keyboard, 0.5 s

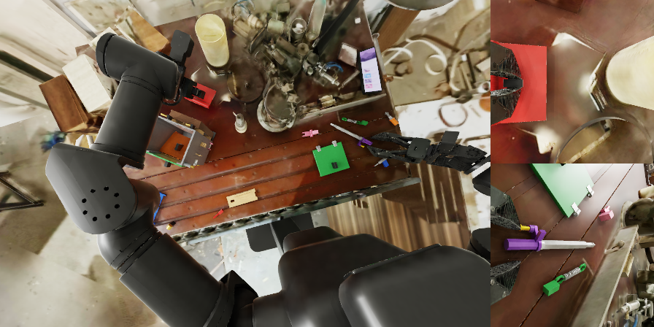R 525 685 92, -72 63 30, 46 10 88, 41. L -194 645 288, 11 96 26, 92 0 -39, 10. Camera 700, -1 100 0, 100 1 0

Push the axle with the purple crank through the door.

R> x41 L> x10
